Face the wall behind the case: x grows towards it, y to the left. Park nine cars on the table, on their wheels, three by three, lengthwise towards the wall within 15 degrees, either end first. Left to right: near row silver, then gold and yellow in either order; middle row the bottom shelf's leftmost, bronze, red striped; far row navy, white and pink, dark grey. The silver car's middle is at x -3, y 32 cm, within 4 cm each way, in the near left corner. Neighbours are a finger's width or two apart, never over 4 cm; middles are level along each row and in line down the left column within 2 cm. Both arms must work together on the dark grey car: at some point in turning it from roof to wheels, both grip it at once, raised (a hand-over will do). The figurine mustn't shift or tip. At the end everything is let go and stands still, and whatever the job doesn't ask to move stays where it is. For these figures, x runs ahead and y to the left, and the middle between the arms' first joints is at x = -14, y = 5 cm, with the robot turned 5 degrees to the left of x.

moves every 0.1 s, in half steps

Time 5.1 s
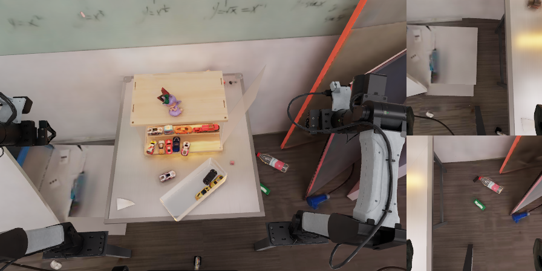C562 R593662345498588548600500503098 L379662336500589546600498503098

L514510498500506500460
L529520495500512500460
L553534492500520502475
L570538490502526502495
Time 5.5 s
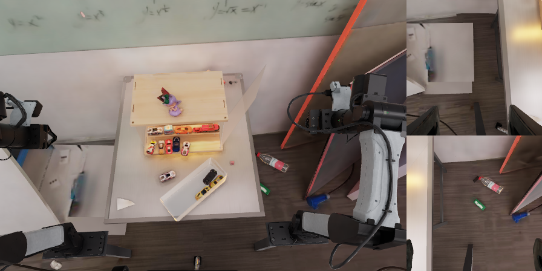C562 R593662345498588548600500503098 L384668335504590543600497496056

L592548487504536502500
L604558488506540503500
L614568489506544503500
L616568493508542503500
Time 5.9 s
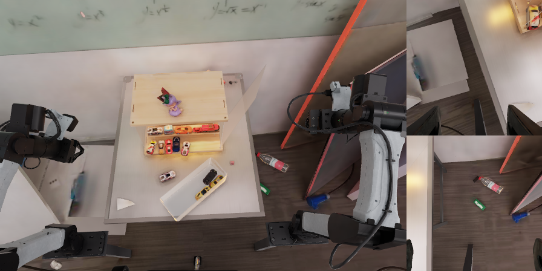C562 R593662345498588548600500503098 L400678332513591539596498473055

L617568498508542503500
L619568500510540501500
L619570502510540499500
L620574504508538499500
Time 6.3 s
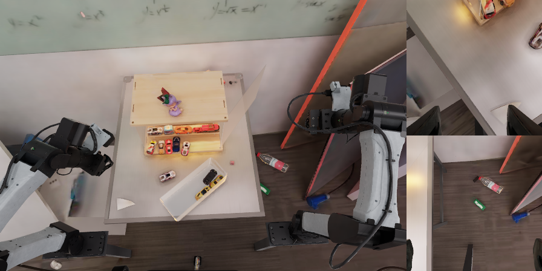C562 R593662345498588548600500503098 L423693327523592533583499444055

L612570509508534499500
L606568510506532499500
L595562511506528499500
L591558511506528499500
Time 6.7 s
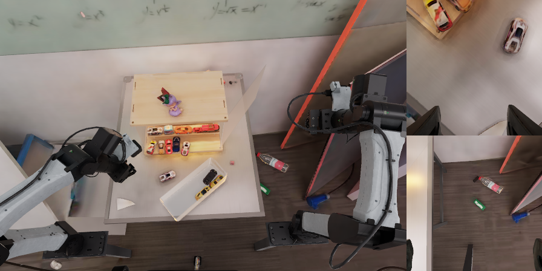C562 R593662345498588548600500503098 L438704326527592528572500430055

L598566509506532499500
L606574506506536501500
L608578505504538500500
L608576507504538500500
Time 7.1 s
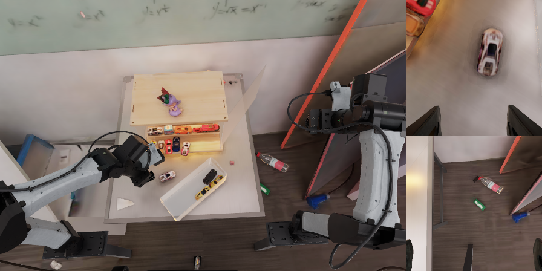C562 R593662345498588548600500503098 L455719326529593521556501417055

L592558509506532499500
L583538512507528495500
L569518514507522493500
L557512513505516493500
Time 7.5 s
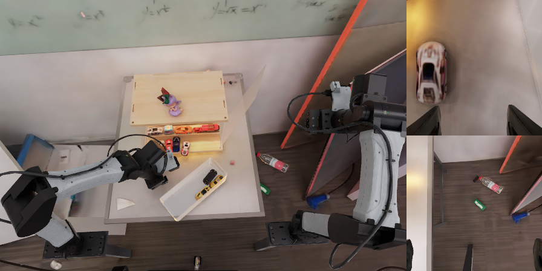C562 R593662345498588548600500503098 L464727326530594518545502411055

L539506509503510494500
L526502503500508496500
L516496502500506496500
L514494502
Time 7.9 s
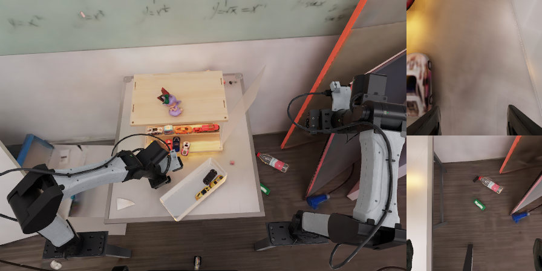C562 R593662345498588548600500503098 L467729327532593518542503409055

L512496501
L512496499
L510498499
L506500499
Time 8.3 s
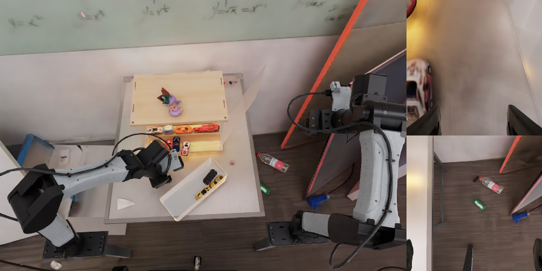C562 R593662345498588548600500503098 L469728327533593518541503409055

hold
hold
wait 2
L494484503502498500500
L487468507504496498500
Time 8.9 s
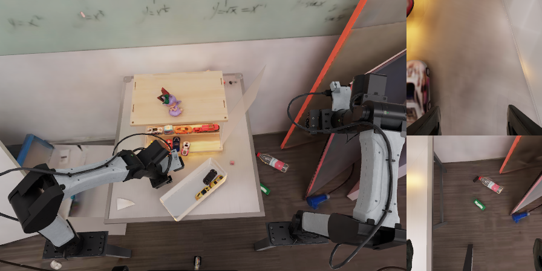C562 R593662345498588548600500503098 L469728327534593517541502409055

L484466532515492496500
L481466556523488491500
L483476573529486489500
L483490579531486490500
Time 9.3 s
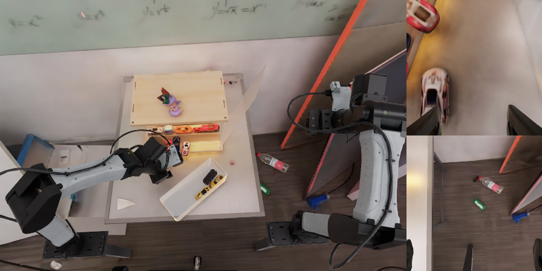C562 R593662345498588548600500503098 L469726333537590525544507410055

L484502567527488493500
L490506555523488495500
L490508537516492498500
L487512523510492501500
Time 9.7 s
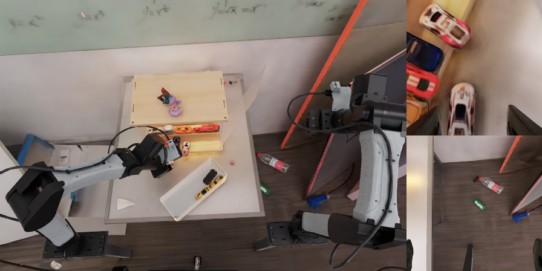C562 R593662345498588548600500503098 L469726340540585534547514413055

L482512514506494503500
L483510510504494502500
L481512508502494504500
L479512506502494504500
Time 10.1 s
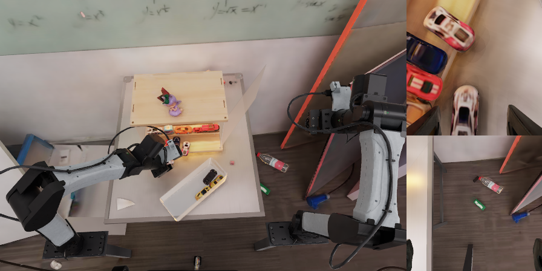C562 R593662345498588548600500503098 L469726341540584536547515413055

L481510504502494504500
L488506503
L496500504
L500496502
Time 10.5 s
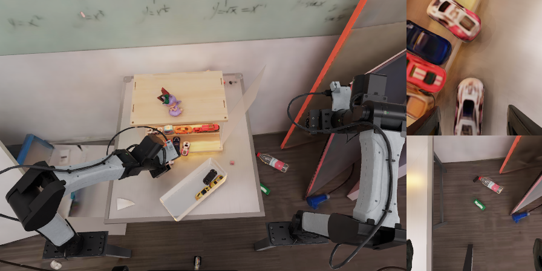C562 R593662345498588548600500503098 L467727341537585537549516414055

L502496502
hold
hold
L502498500500500500512
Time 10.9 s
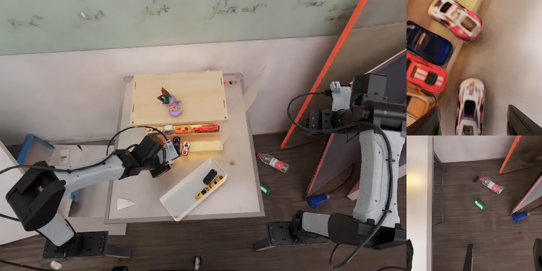C562 R593662345498588548600500503098 L467727341537585538549517414057

L502498498500500500512
L500504498498500500506
L500510498498500502500
L500512498
L498518496496500504500
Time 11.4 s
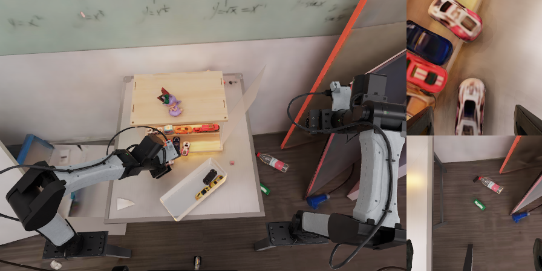C562 R593662345498588548600500503098 L467727341537585538549517414066

L498522496496500504500
L498520496496500504500
L498520496496500504500
L496522496496500504500
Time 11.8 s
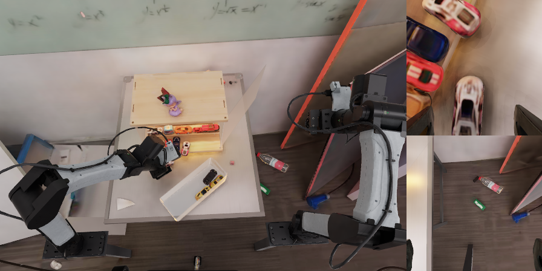C562 R593662345498588548600500503098 L467729341536586536549516414066

L498520496496500504500
L496522496496500504500
L496524496493500505500
L496520496496500504500
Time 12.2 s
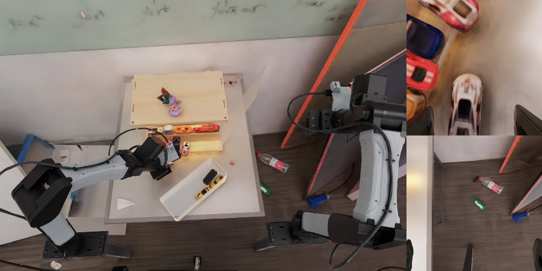C562 R593662345498588548600500503098 L466731341535587535548516414066

L496522496495500505500
L496520496496500504500
L496520496496500504500
L497522494493500505500
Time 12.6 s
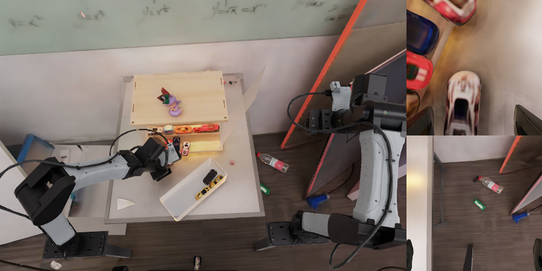C562 R593662345498588548600500503098 L466734340533588534548515414066

L495522493493500505500
L496520496496500504500
L497520494496500504500
L495522493493500505500
